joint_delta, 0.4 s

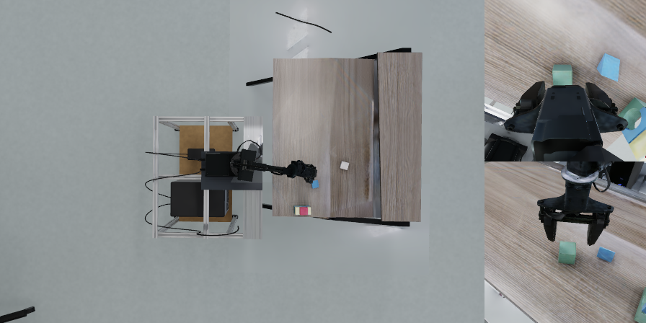R joints -8 -5 40 1 55 -40, 235 -26 69, 0 0 -100, 52 -86 0, 50. Camera 55 17 1978, -3 0 -100, 100 1 -3

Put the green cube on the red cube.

R508521510500475491501
